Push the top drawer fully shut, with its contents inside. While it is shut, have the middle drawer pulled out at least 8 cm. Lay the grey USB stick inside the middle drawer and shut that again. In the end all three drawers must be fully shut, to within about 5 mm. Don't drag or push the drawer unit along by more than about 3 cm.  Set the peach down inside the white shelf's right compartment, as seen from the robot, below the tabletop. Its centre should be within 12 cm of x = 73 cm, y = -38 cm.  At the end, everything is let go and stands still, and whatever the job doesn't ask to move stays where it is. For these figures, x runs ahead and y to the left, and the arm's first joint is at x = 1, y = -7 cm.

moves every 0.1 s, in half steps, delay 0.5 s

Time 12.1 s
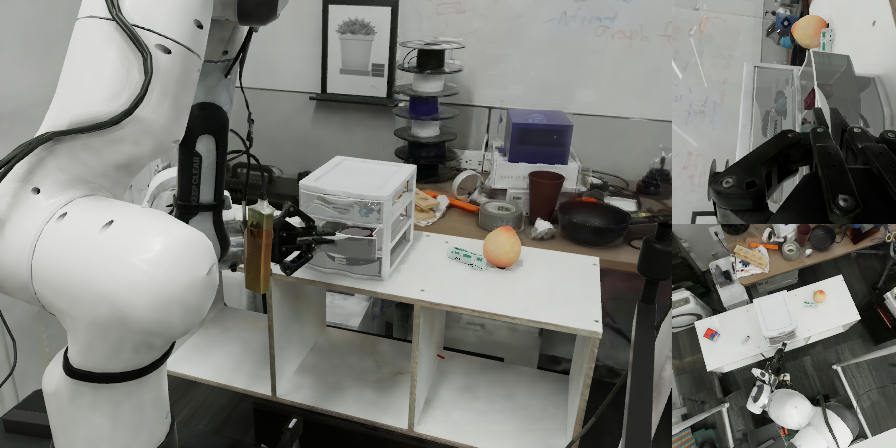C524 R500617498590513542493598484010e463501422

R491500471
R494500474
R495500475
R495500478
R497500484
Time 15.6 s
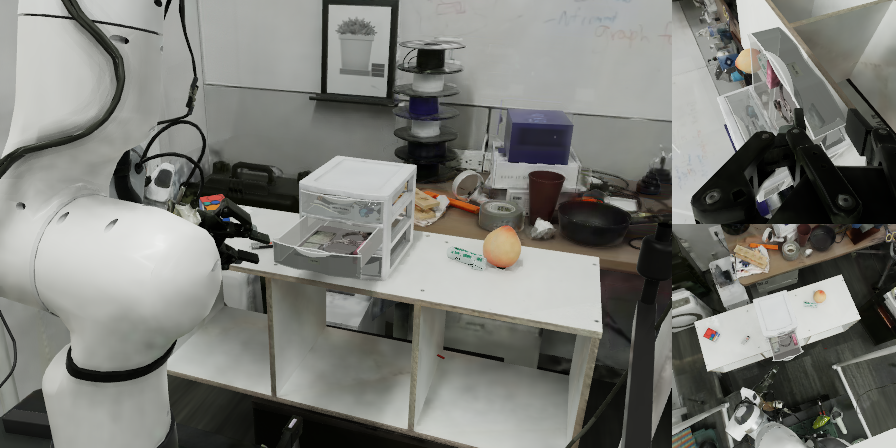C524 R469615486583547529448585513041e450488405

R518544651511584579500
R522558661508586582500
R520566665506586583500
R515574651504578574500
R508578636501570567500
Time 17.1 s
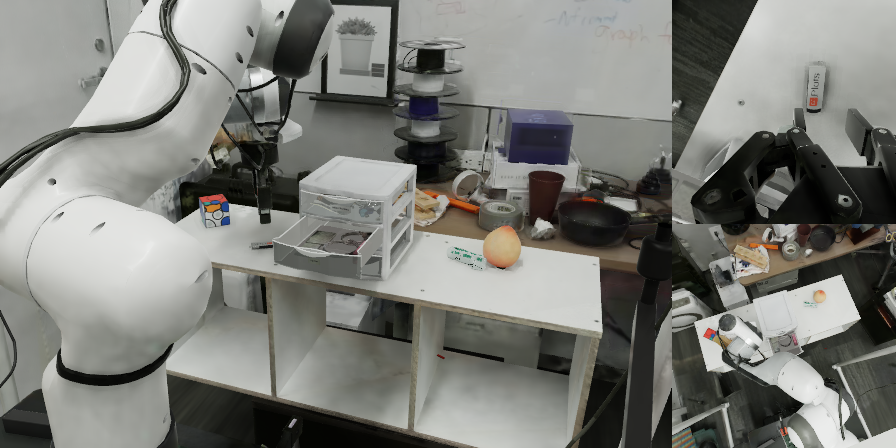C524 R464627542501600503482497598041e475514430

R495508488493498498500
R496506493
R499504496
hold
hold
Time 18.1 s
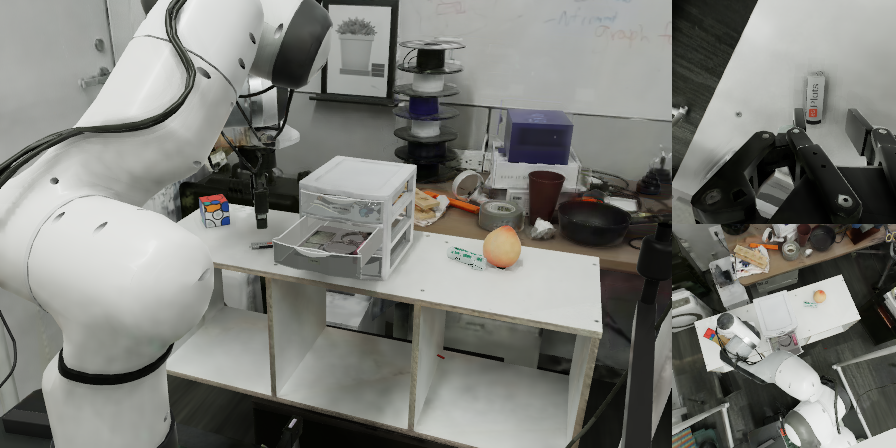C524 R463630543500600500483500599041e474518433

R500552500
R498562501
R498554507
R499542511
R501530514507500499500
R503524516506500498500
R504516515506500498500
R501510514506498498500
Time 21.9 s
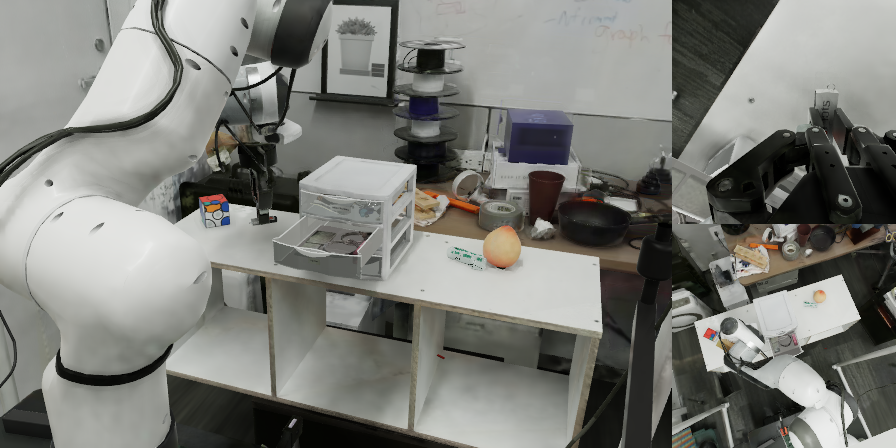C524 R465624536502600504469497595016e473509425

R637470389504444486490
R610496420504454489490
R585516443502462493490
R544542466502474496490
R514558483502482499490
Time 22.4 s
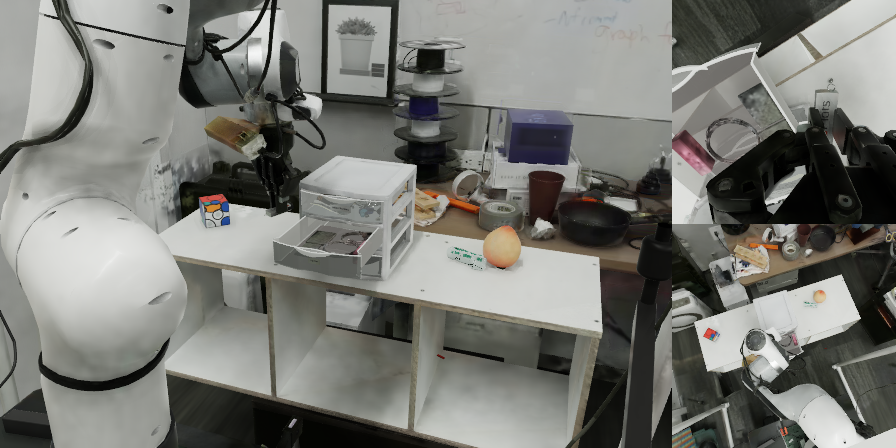C524 R481608508505600509432497574016e467489400

R500554497502486499490
R494548505500490500490
R495536509
R497526513
R499518514
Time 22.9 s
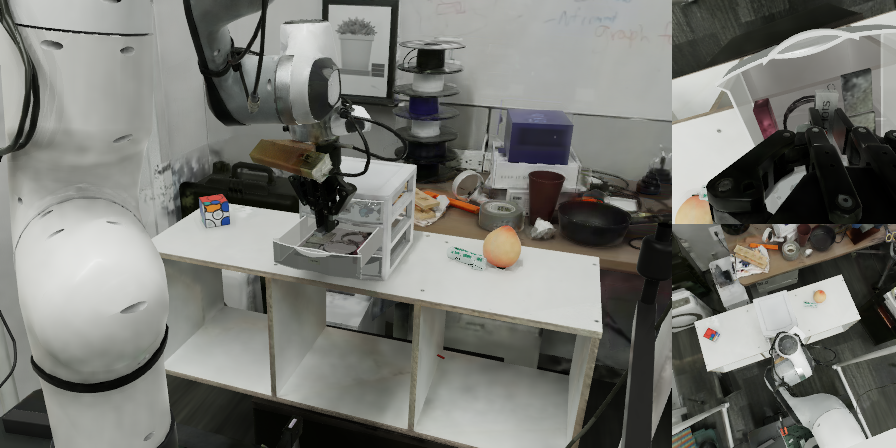C524 R498614495508599511420500560016e465486393

R500512513
R500502513
R500496513
R499496511
R499496511
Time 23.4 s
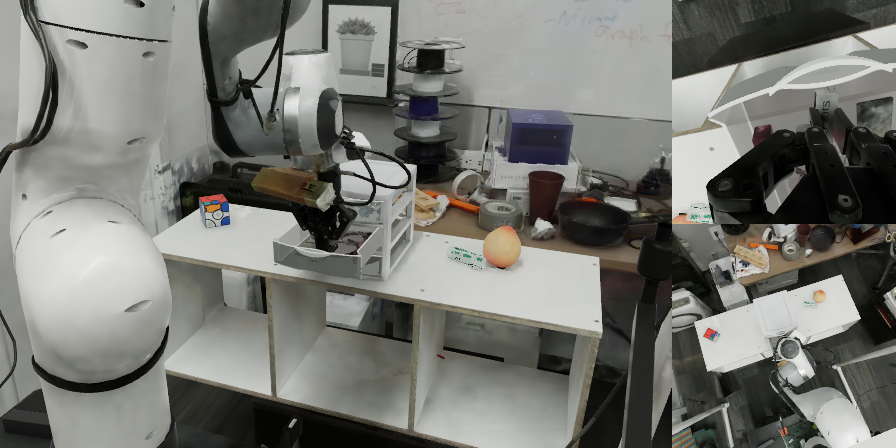C524 R497623494507599511418500557016e469488396

R499496511
R499496511
R499496511
R500496510
R502496509
R504496507
R505496503
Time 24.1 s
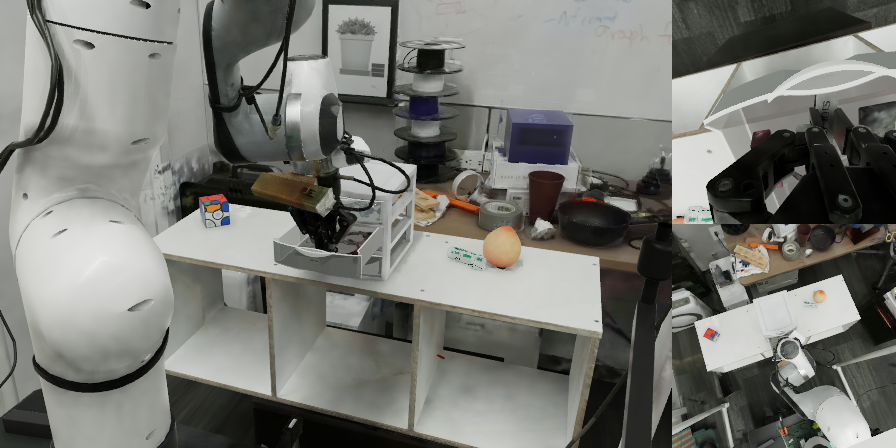C524 R497624494508599511418500557016e471488397

R506498501
R503498497
R502498496
R500498497
R500498497
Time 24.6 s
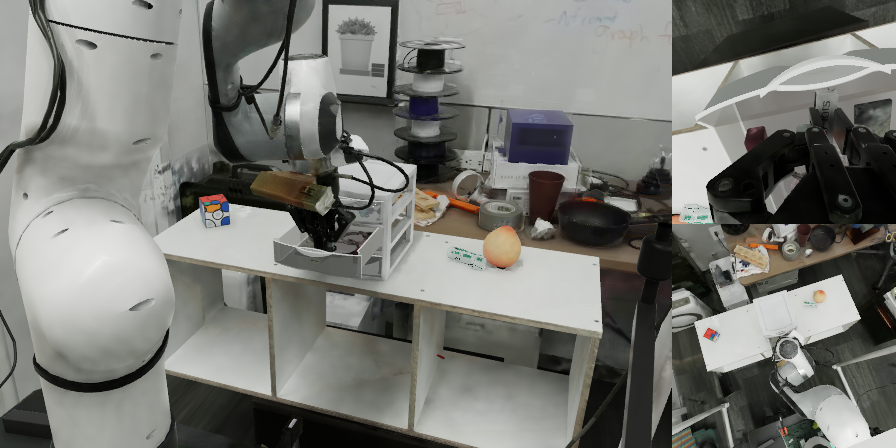C524 R497624496508599512417500556016e471489397

hold
hold
hold
hold
R499498498500500500516
R499498498500500500516
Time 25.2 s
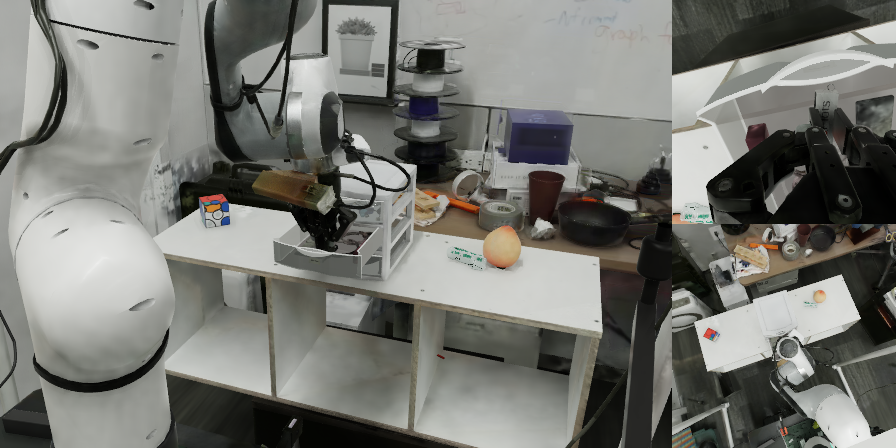C524 R497624496508599512417500556016e471489397

R499498498500500500516
R499498498500500500507
R499482498
R499464498
R498432494
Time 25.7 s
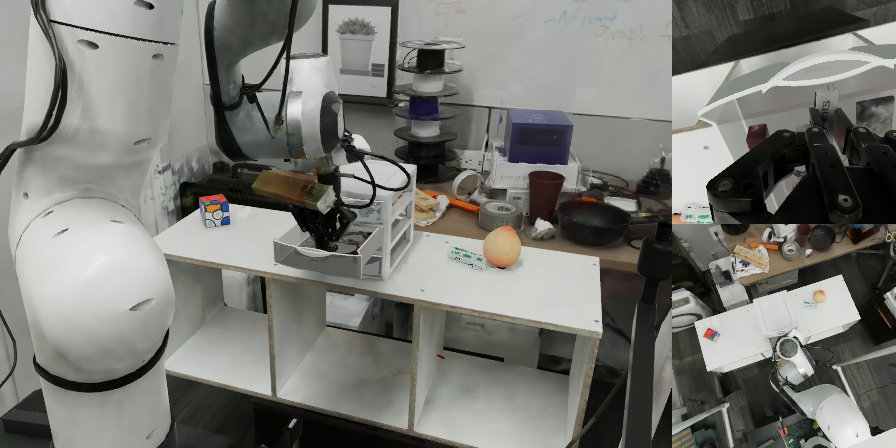C524 R497624496508599511417500556021e471489397

R497404490
R489406462500494500468
R482420434498488501468
R466452393497482503472
R457478359497478503482
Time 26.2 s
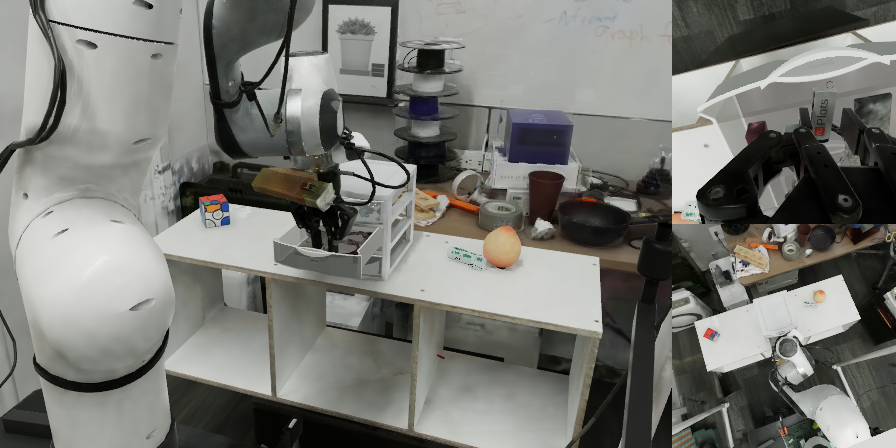C524 R497622496507599511418500557032e469488397

R461510358496478501492
R467528369497478500500
R483552410499480498500
R498572447500482500500
R511566491503486500500
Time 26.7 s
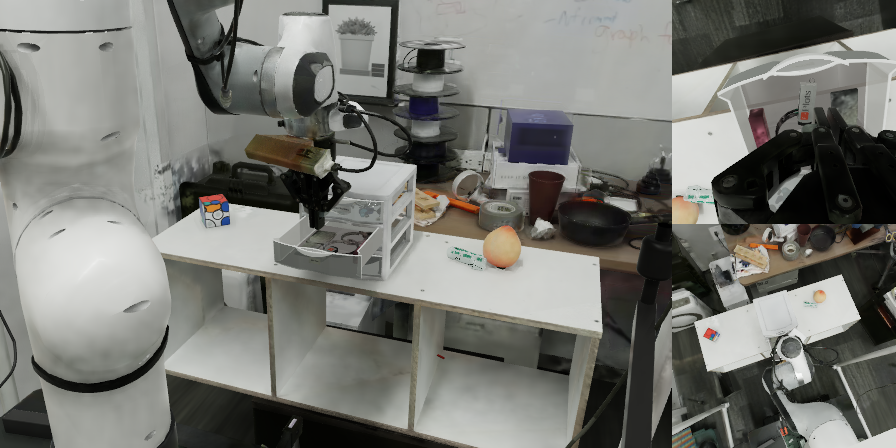C524 R493609491503599511415497552004e456483389

R522556521506490501500
R530538543510494500500
R533524556514498499500
R538514568523502497500
R538510575529502494500
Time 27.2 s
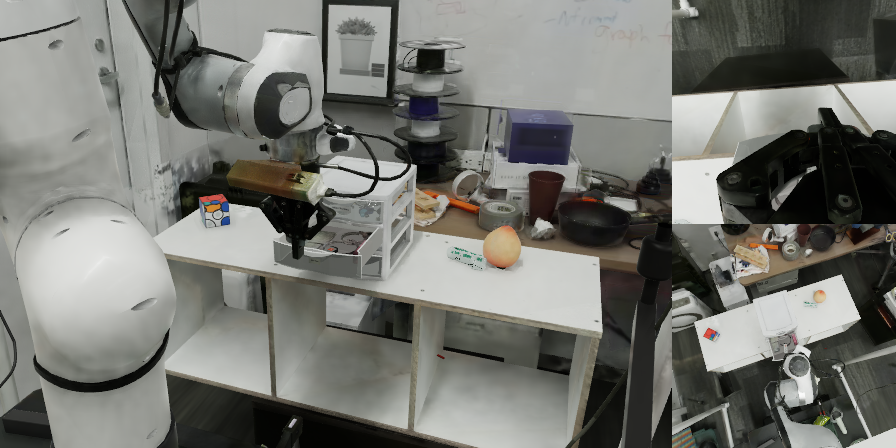C524 R486615473500600506409497541000e445481383

R543508586541502490500
R548508595548502486500
R549508600553502485500
R545512595554502487500
R535512580546502490500
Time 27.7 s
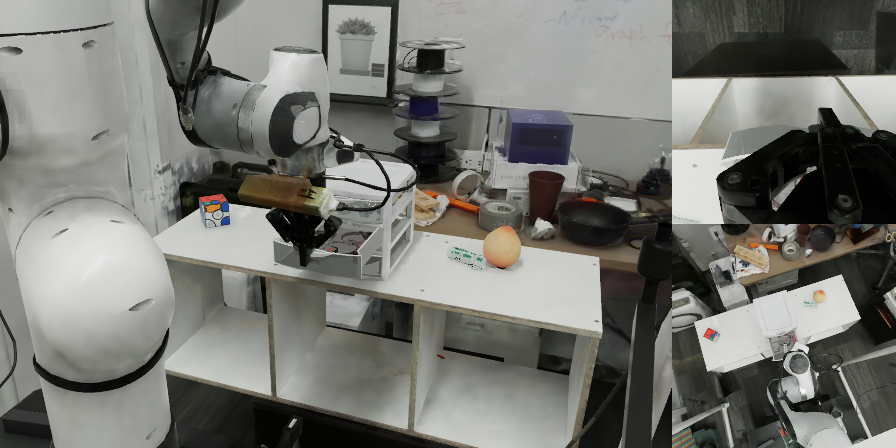C524 R489620480501599512407497536000e454482388

R526512566538502492500
R522508555529502494500
R519502552525502495500
R521498547519502495500
R524498545517502496500
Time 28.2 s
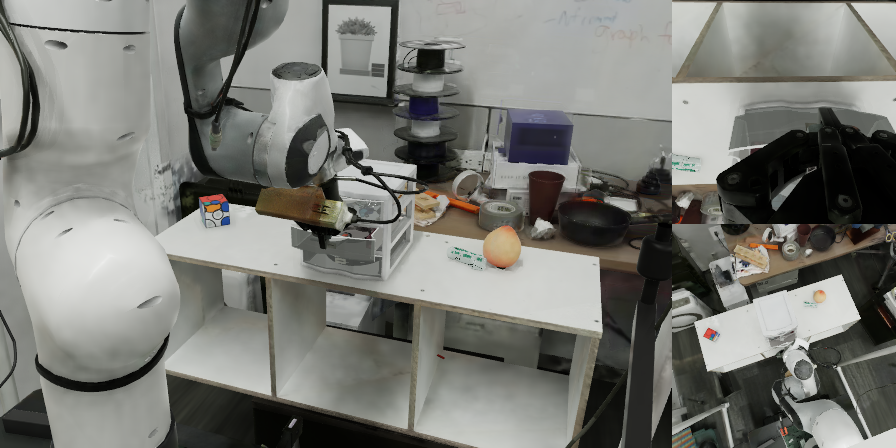C524 R497619496510591539406496534000e464486394

R521498535515502496500
R518498524510500497500
R516500516507500496500
R513498510507500496500
R514498507507500496500
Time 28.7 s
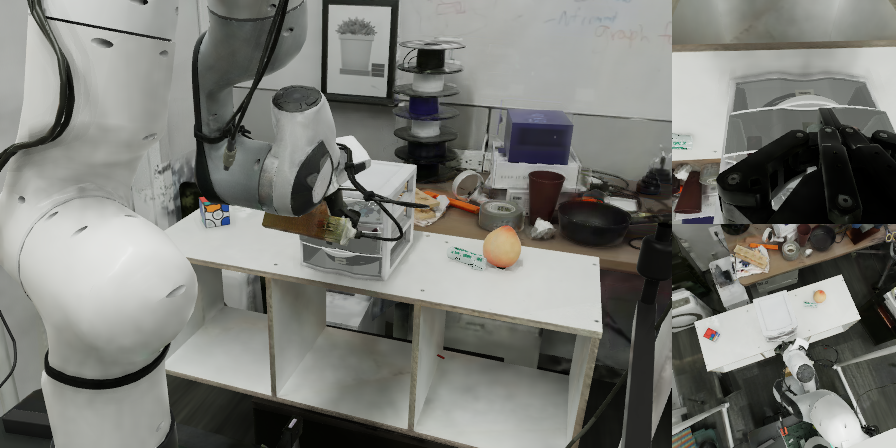C524 R500621505513585552406494534000e469490401

R514498507507500496500
R512500505505500496500
R511498504
R508496504
R505494503
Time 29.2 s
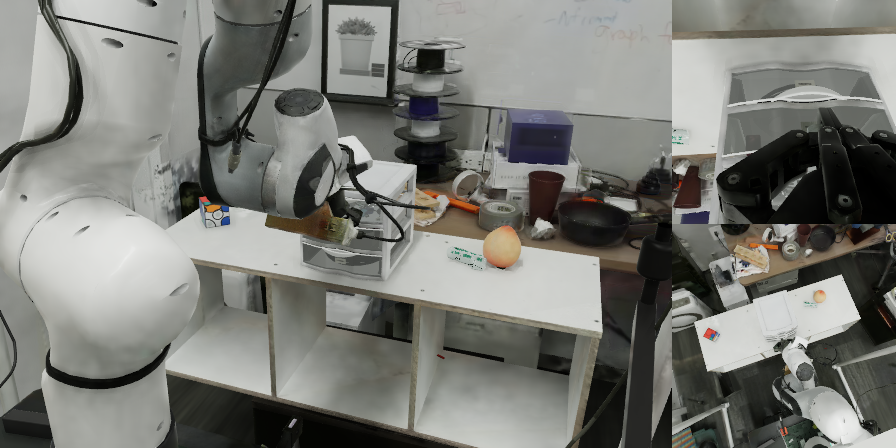C524 R500621507513583554406493534000e471491403

R503494503
R503494503
R503494503
R503494503
R503494503
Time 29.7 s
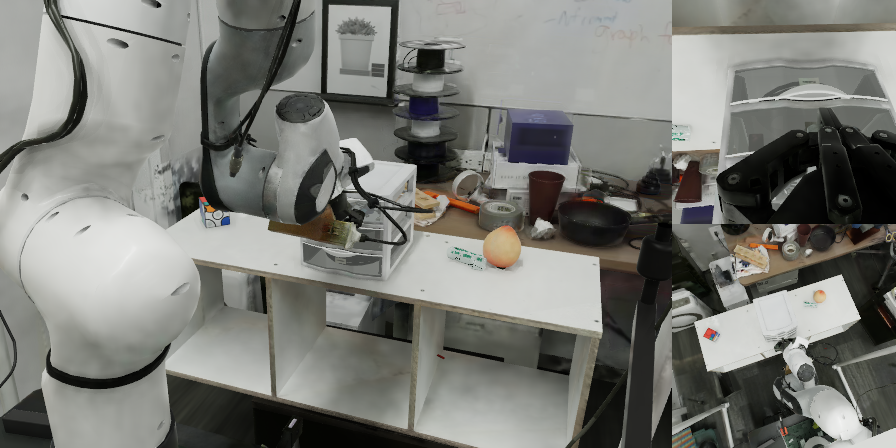C524 R502621508514582556406493533000e472492404

R501494502
R500496503
hold
hold
hold
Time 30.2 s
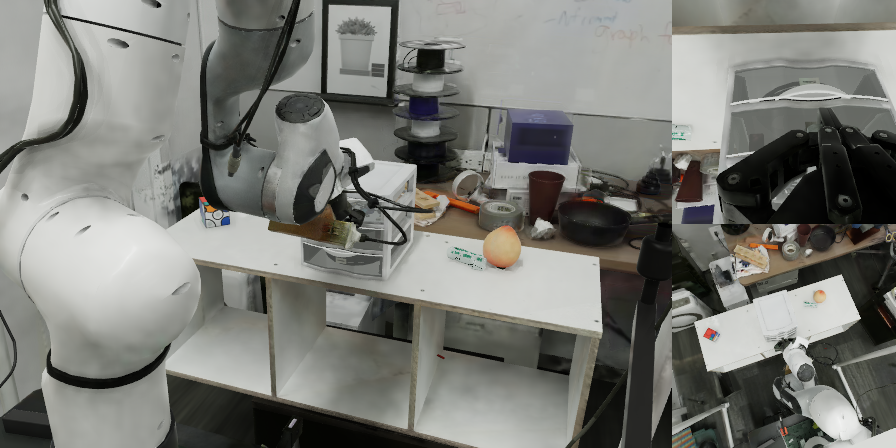C524 R502621508514582556406494533000e472492404

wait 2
R493500482
R487502469
R482502437
R476504408500502500500
R502506392496508501540
R526504390493514501540
R571498397491524502540
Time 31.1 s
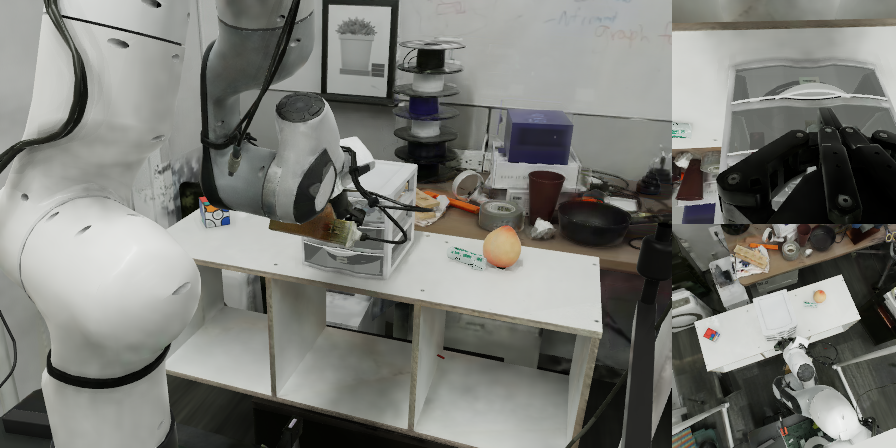C524 R502621508514582556406494534000e472492403

R602492403493530501540
R626490404491536502540
R636494404488540502540
R641498420488538505540
R643498444488534505536
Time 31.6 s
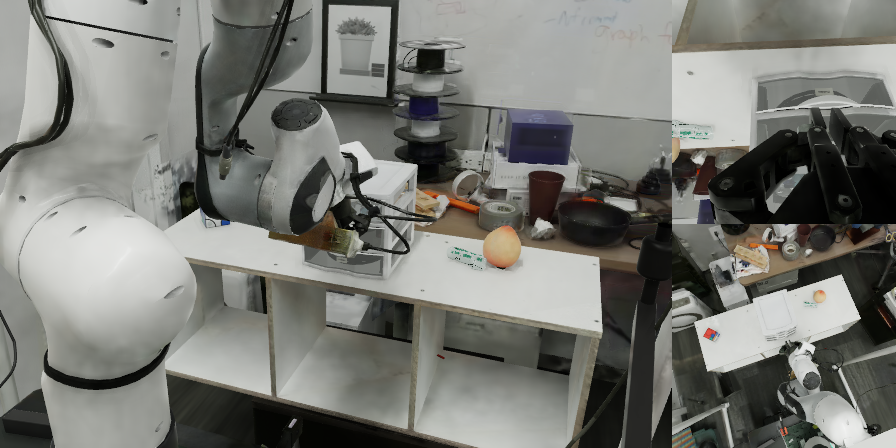C524 R506620499519580556407495537018e471490400

R639506492487522506527
R636516530485512507517
R625530576486500509508
R619546604488492510500
R618558621488488510500
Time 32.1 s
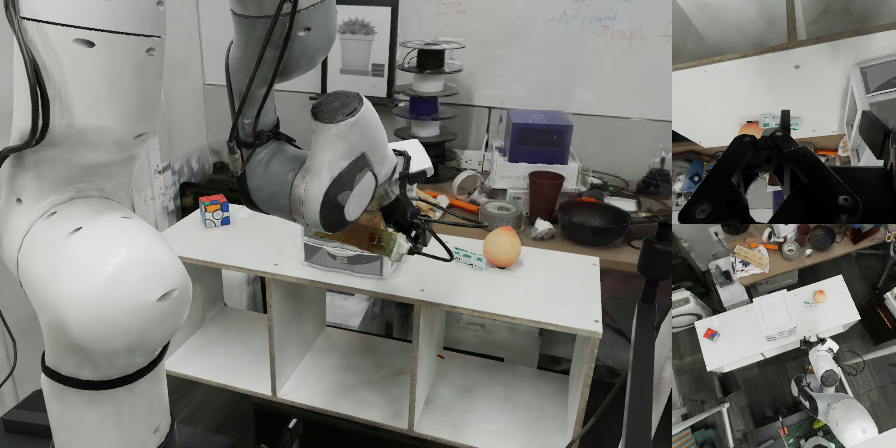C524 R534615485534580550418498558066e471488395

R619564628489486512500
R612562620489486512500
R605560611490488510500
R584556583491490508500
R564552561491492508500
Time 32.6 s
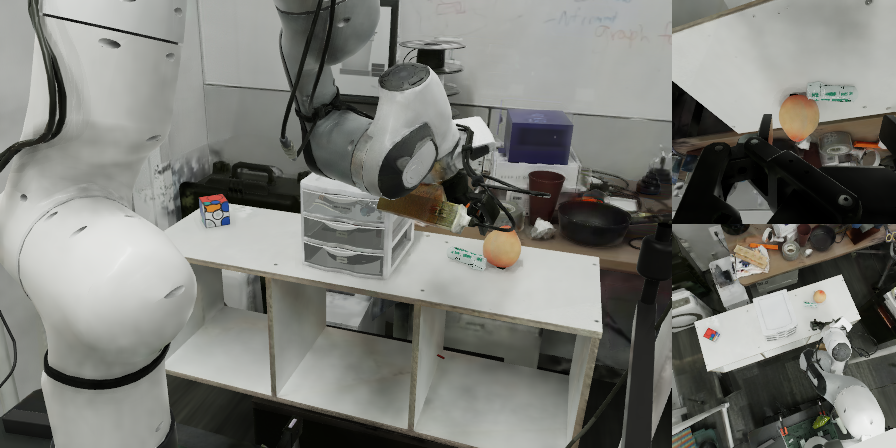C524 R561610497536582544421501562088e479494401

R540550532491494508500
R520544512492496506500
R509540498492496506500
R501540489492498506500
R497538484492498506500
